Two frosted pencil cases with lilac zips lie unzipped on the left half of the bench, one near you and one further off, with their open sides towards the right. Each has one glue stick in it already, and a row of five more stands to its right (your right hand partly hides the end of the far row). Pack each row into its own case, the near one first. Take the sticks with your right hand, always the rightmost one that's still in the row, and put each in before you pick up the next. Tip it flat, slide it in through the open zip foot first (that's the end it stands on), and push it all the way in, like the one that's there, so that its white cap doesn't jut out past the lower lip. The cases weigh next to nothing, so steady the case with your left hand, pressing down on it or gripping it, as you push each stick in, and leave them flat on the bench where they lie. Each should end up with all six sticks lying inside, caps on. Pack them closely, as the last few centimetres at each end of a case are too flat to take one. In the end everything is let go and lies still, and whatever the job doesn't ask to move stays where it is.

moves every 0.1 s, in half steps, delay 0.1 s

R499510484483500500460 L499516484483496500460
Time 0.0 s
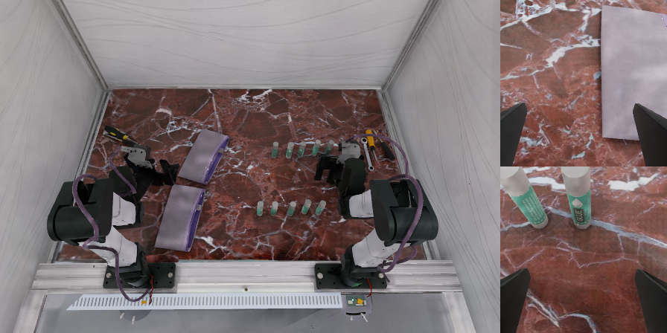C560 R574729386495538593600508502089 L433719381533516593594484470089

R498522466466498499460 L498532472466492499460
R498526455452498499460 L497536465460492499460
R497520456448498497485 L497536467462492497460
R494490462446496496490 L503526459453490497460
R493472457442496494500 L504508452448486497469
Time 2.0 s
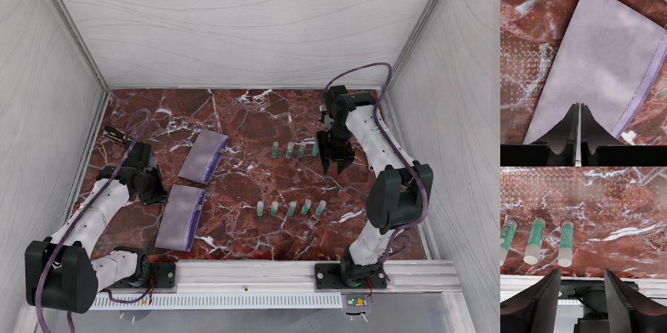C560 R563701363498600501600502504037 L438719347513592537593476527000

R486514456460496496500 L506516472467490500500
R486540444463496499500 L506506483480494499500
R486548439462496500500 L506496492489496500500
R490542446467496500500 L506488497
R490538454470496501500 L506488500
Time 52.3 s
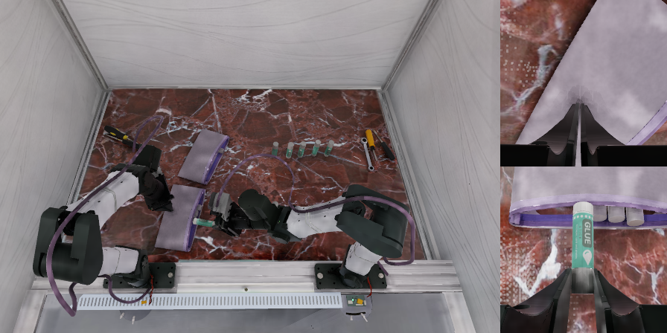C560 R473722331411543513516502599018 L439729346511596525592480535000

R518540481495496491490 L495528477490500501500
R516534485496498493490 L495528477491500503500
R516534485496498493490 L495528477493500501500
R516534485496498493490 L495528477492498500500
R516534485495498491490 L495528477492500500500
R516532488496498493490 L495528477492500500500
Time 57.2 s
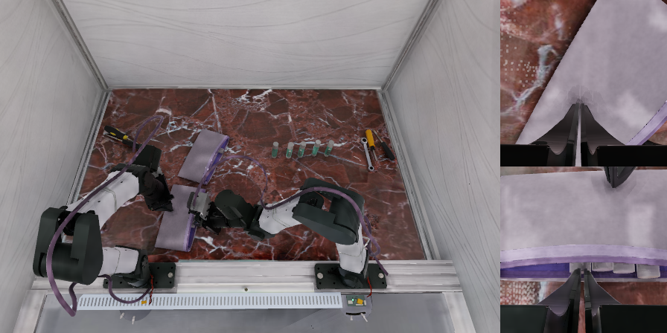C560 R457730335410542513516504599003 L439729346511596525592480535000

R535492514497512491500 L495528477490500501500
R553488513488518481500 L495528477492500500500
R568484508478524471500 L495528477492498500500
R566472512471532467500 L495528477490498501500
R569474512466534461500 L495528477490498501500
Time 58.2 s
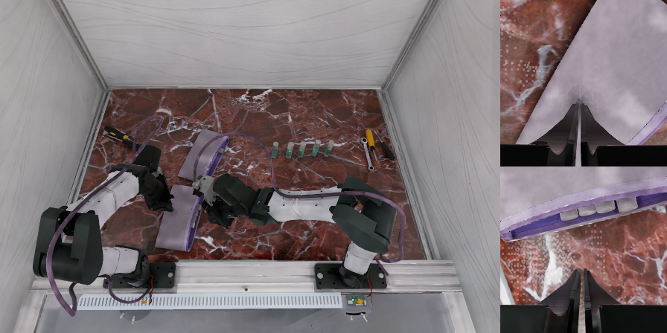C560 R471722335427567514539523589003 L439729346511596525592480535000

R576472499460530458534 L495528477490498501500
R576472497460528458525 L495528477490498501500
R578470495459528456500 L495528477490500501500
R585472494457528455500 L495528477491500503500
R592478493456528453500 L495528477491500503500
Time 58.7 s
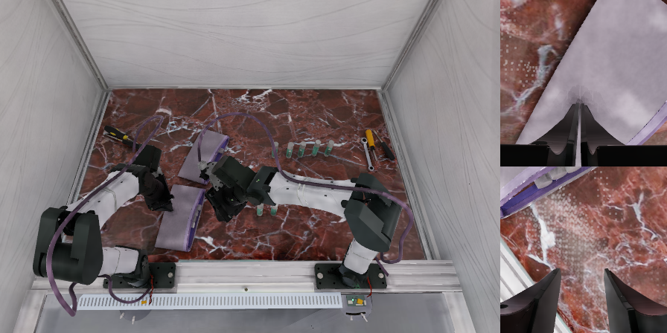C560 R481716337443582511558531575036 L439729346511596525592480535000

R598484490455528449500 L495528477492500500500
R604488487452524443500 L495528477492500500500
R606484496455524446500 L495528477492500500500
R609476507458524449500 L495528477490498501500
R602478506464522457500 L495528477490498501500
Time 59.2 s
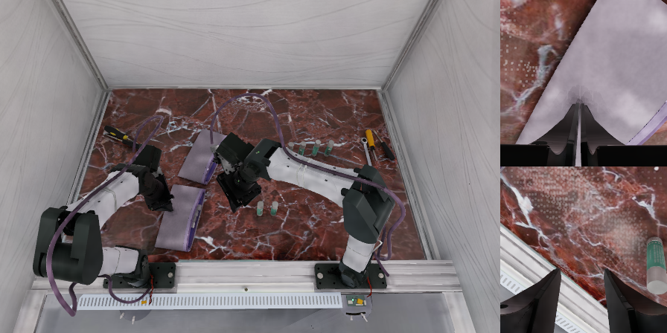C560 R494711341463593500576530557036 L439729346511596525592480535000

R600472510466520458500 L495528477492498500500
R597470510466520461500 L495528477493500501500
R597468516467520462500 L495528477491500503500
R593470514470518465500 L495528477490500501500
R588472505471514467500 L495528477490500501500
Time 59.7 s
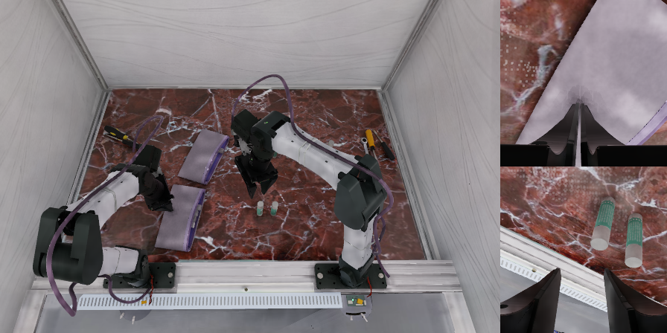C560 R508705349477597492589524539036 L439729346511596525592480535000

R586472510470516468500 L495528477490500501500
R590470522467522468500 L495528477492500500500
R583474521470520471500 L495528477490498501500
R566502509470524476500 L495528477490498501500
R546526490471524481500 L495528477490498501500
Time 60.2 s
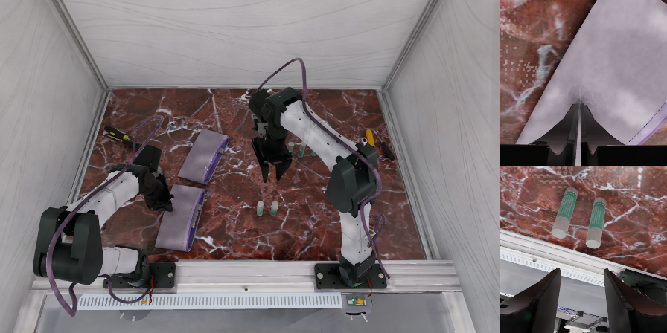C560 R519702358484597485596519521036 L439729346511596525592480535000

R531540471468522481500 L495528477491500503500
R525554457464520479500 L495528477491500503500
R519556447461516479500 L495528477490500501500
R514548445464512479500 L495528477492500500500
R509536448468510481500 L495528477492500500500
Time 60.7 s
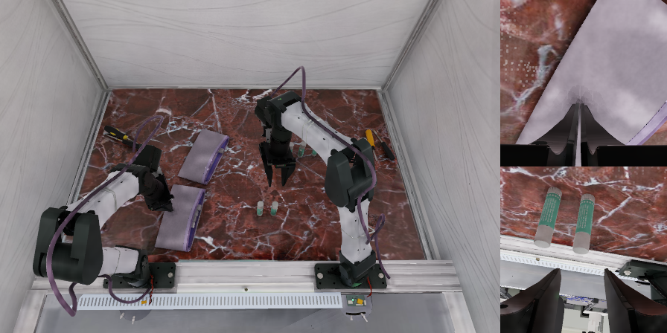C560 R522709355488596475599514509036 L439729346511596525592480535000

R508520456475506482500 L495528477490500501500
R508516456476504484500 L495528477490498501500
R505514456478500485500 L495528477490498501500
R508514454476500484500 L495528477490498501500
R507514455476498484500 L495528477493500501500
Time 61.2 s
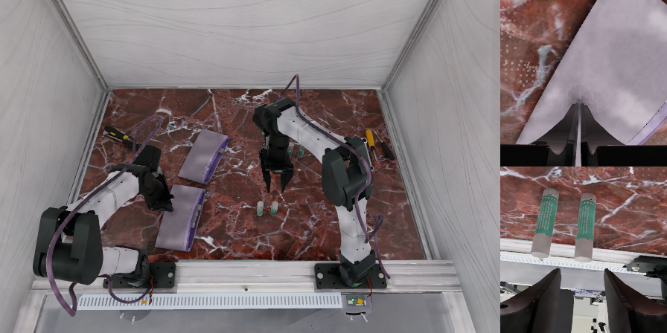C560 R522713352491595469599511504036 L439729346511596525592480535000

R510514455478498482500 L495528477491500503500
R510512455478498482500 L495528477490500501500
R510512455478498482500 L495528477490500501500
R512508461479498484500 L495528477492500500500
R517504465481500485500 L495528477490500501500
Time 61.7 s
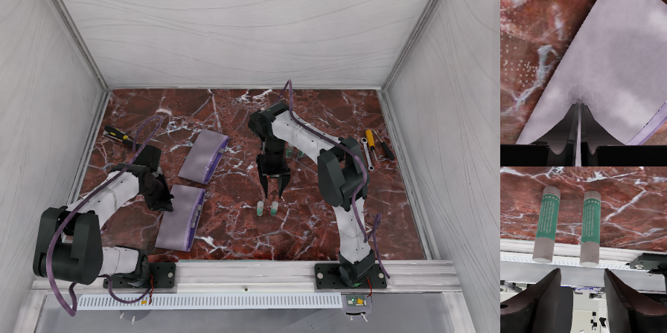C560 R520715349494594467600508504036 L439729346511596525592480535000

R518502469482500487500 L495528477490498501500
R519500471482500487500 L495528477490498501500
R519498471482498487500 L495528477490498501500
R519498471482498487500 L495528477491500503500
R519498471482498487500 L495528477490500501500
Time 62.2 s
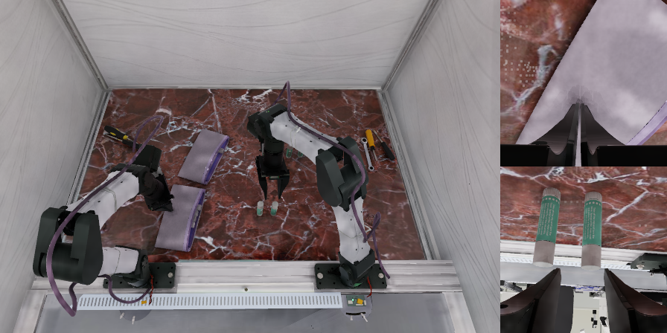C560 R520716349495594465600507504036 L439729346511596525592480535000

R516494474485498490500 L495528477490500501500
R513490479489498491500 L495528477490500501500
R510490485493498496500 L495528477490500501500
R506492492 L495528477490498501500
R503496497 L495528477490498501500
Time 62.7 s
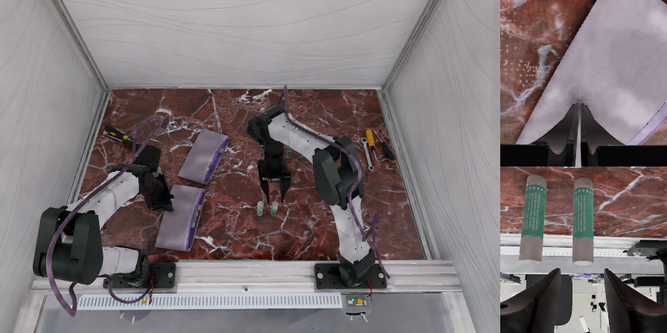C560 R522716345499591459600502504036 L439729346511596525592480535000

L495528477490498501500
L495528477490500501500
L495528477491500503500
L495528477491500503500
L495528477490500501500
L495528477492500500500
L495528477492500500500
L495528477490500501500
L495528477490498501500
R494516505506500503500 L495528477490498501500
R490532510507502504500 L495528477490498501500
R491540508507502504500 L495528477491500503500
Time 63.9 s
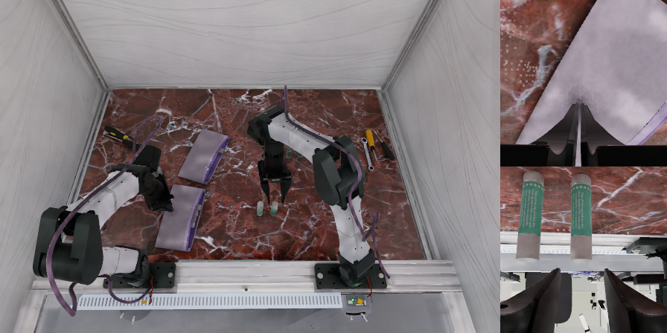C560 R522716345500591458600502504036 L439729346511596525592480535000

R493540504507502504500 L495528477490500501500
R494532503506502503500 L495528477490500501500
R496524501 L495528477490500501500
R494514503 L495528477490500501500
R494508503 L495528477490498501500
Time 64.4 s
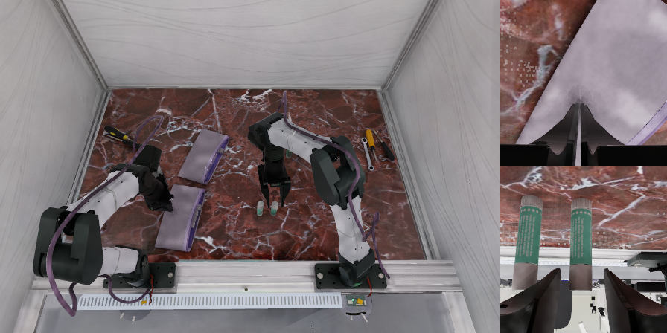C560 R522722345499591459600503504036 L439729346511596525592480535000

R496504501503502500473 L495528477490498501500
R496500501503502500473 L495528477490498501500
R499498499500502500481 L495528477490500501500
R500494497499502499492 L495528477491500503500
R503480494497502497492 L495528477490500501500
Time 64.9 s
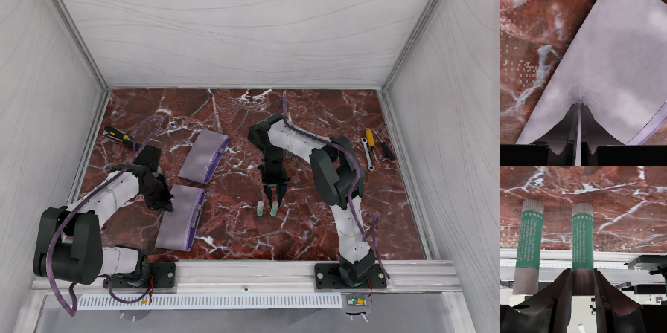C560 R522723345499592460600503504018 L439729346511596525592480535000

R503466492496502496492 L495528477490500501500
R503452494 L495528477490500501500
R499438501499500499490 L495528477490498501500
R492438497507494507490 L495528477490498501500
R490444487514488515490 L495528477490498501500
R490452466519480520490 L495528477491500503500
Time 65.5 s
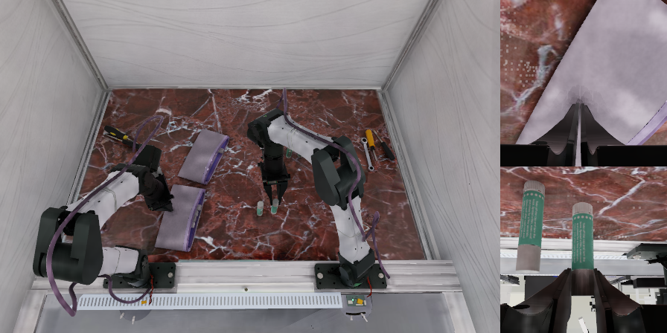C560 R522718345499591459600503505018 L439729346511596525592480535000

R486452453525474526490 L495528477493500501500
R475462450529470533490 L495528477490500501500
R463472455530470538490 L495528477490500501500
R450482470534470542490 L495528477490500501500
R440486483537470542490 L495528477490500501500
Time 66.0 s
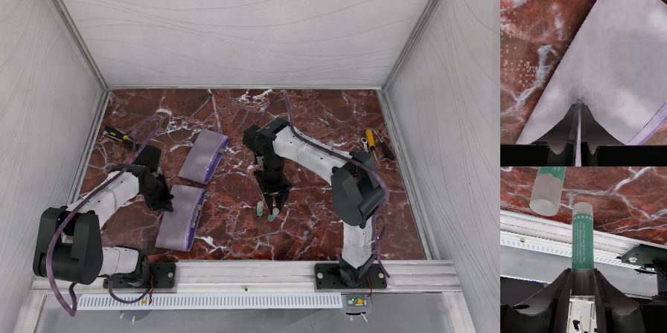C560 R520711335494595469597513521018 L439729346511596525592480535000

R429488504541472544490 L495528477490498501500
R422486516543472545490 L495528477490498501500
R420488529545474545490 L495528477490498501500
R418490536548474545490 L495528477490500501500
R420490537550474544490 L495528477491500503500
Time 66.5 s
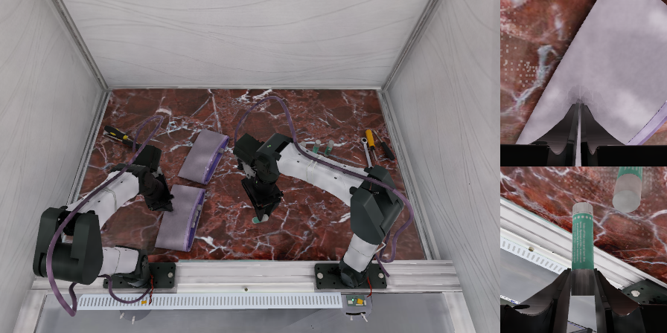C560 R509710331477596486586527544018 L439729346511596525592480535000

R418488539551474545490 L495528477491500503500
R420490537553476544490 L495528477490500501500
R423488535553476544490 L495528477492500500500
R421488527553476544490 L495528477492500500500
R421486525552476547490 L495528477490498501500
